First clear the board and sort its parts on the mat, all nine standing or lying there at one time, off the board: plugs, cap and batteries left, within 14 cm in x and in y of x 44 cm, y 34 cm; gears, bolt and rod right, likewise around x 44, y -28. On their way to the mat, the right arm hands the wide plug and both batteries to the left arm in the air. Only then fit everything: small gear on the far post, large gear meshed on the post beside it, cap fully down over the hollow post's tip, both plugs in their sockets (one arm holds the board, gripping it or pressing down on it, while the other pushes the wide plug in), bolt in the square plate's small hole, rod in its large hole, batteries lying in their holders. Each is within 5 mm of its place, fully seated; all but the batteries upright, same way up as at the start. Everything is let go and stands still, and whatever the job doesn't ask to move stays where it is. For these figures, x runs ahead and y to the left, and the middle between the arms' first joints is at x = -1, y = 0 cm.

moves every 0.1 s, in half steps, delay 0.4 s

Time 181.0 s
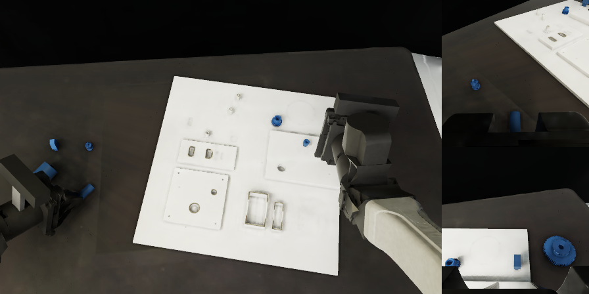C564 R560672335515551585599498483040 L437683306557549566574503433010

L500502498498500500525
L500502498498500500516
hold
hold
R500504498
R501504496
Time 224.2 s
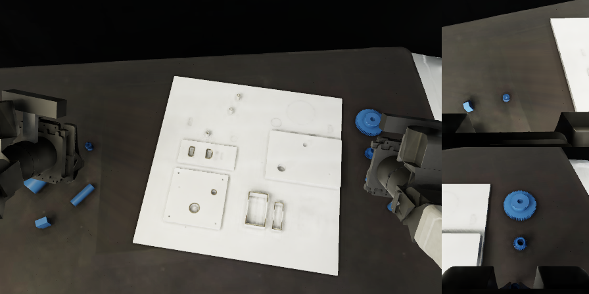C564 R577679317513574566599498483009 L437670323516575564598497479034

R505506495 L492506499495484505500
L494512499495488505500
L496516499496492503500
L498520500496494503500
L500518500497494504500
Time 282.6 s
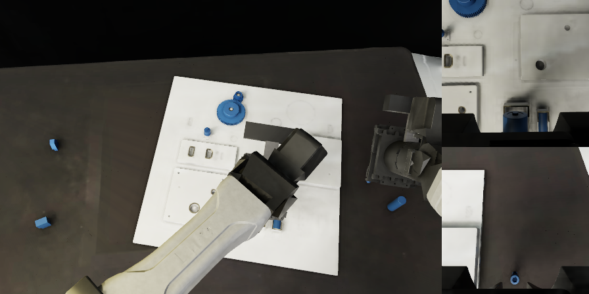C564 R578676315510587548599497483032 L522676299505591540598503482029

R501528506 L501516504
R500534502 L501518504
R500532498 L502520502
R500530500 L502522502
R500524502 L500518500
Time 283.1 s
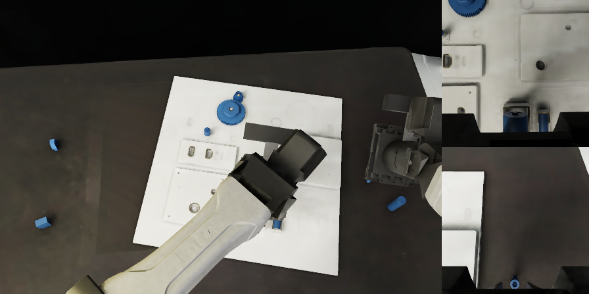C564 R578676316511586549599497483032 L522677299505591541598503482029

R500522502 L500516500
R500522500 L498512498
R500524500 L498508498
R500520500 L498508498
R500512500 L499508496
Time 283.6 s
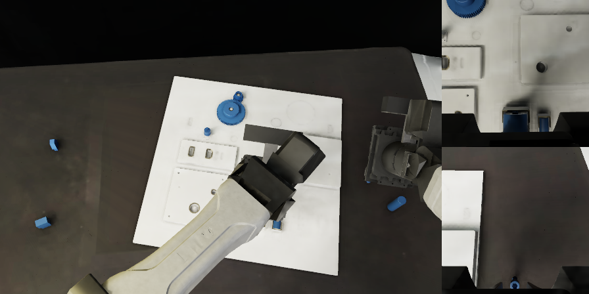C564 R578678316511586549599497483032 L522679300506590542598502482029

L498508498
L498504498
L498504498
L501504496
L501504496
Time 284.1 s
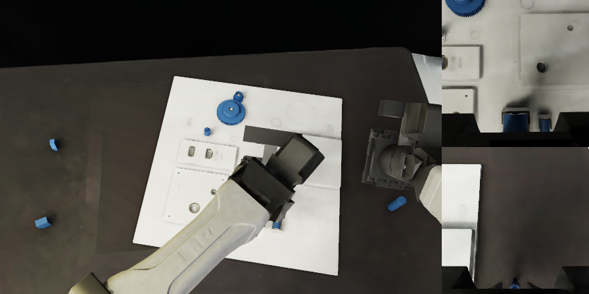C564 R578681316511587548599497483032 L522679300506590542598502482029

L501502496
L501502496
L501502496
L501502496
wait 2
L500500500
L500498500
L500496500
L502496500
L502494500498500500514
L502492500498500500512
R500500500500500500475 L500490500498500500509
R500500500500500500475 L500486500
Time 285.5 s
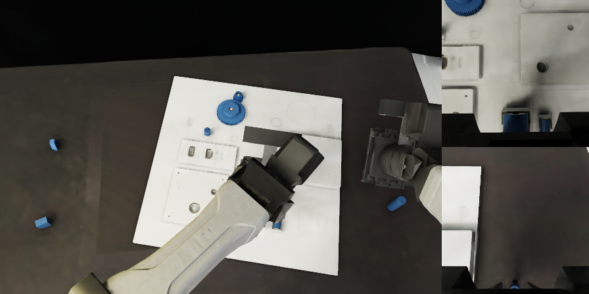C564 R578681316511587549599497483032 L522680300506590542598502482029

R500480498500500500486 L500466500
R500458498 L500446502
R488420498498498500500 L493406505
R476382499500494500500 L490374511
R449384503502486500500 L460398513504496503500
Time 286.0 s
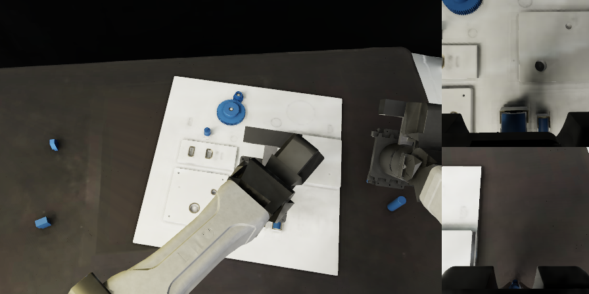C564 R578681316510587549599497483009 L523680299507591541598501481040

R424408496502480498500 L427432516501494504500
R405446483496476499500 L395466514497492508500
R430472479492482499500 L412472512499492508500
R438474482494484499500 L419468515504494503500
R437470490498484498500 L427466518508496499500
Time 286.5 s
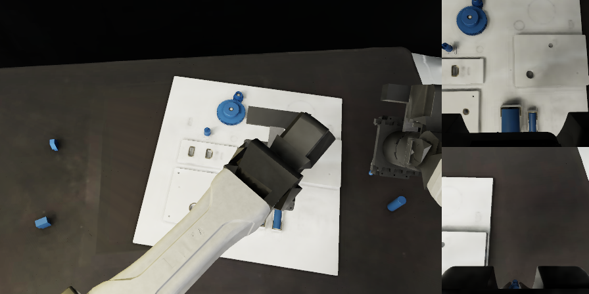C564 R573668318508586550599497489009 L522665301509590543598499482040

R422468494500480498500 L422468524510498497500
R434466499502482498500 L445464535515498494500
R433466501502482498500 L443464547519496494500
R433470501502484498500 L441466549521496495500
R423474500500480498500 L429470547519496494500
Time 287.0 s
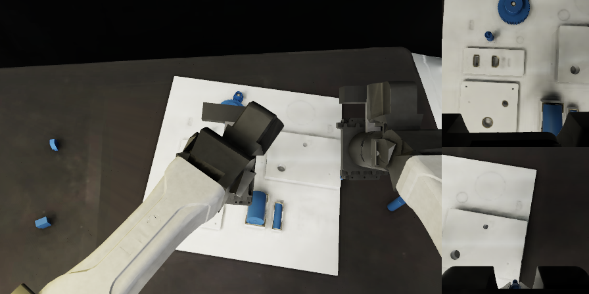C564 R556668313500590544600498504009 L503668301501593537599504488040

R436480499501484496500 L444466543519496494500
R434484497497484496500 L441464547519496494489
R434492497495484495500 L441466547521498495489
R424496496493482495500 L431468547519498494500
R438496496495484495500 L442468543519498494500
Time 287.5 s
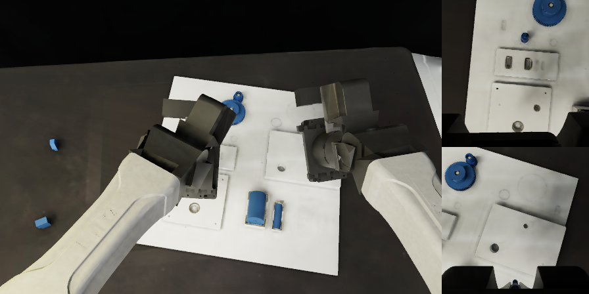C564 R540665312493589544598498519009 L488669306498592538600505494040

R436496493495484495500 L439466546519498496500
R434494495495484495500 L440468544519498496500
R422494498495480495500 L429468547519498496500
R436496497495484495500 L440468542518496498500
R436498493495482495500 L436468544518496498500
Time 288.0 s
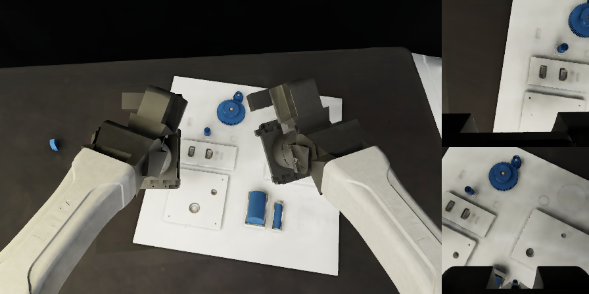C564 R526665311488590541595498532009 L475670310497592540600504498030

R435498491495482495500 L434468544520498499500
R422496494495478495500 L423470544520498499500
R438496494494482497500 L436468540518498498500
R450506493494484497500 L434466544518498500500
R465518493495488495500 L433468546518498500500
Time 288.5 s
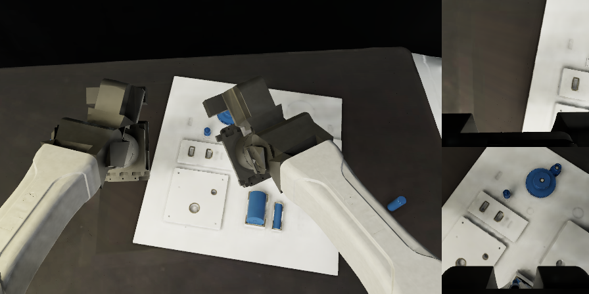C564 R513665310485591538590498543009 L463672314496591541600503502030

R464526495495488495500 L423472548518498500500
R472520498496490497500 L436472544518498500500
R476518499498490498500 L431476545516496502500
R485514504500494500500 L431482547516498502500
R491520509 L419486550514496502500
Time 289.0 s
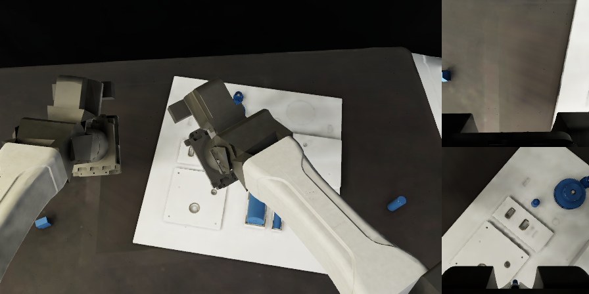C564 R502667309483592534586498551009 L449672318495590544600502506030

R491520509 L433486550514496502500
R491526509 L433488551514496504500
R493530507 L443488551514500504500
R493534505 L445486551514500504500
R493532505 L447486549514500504500
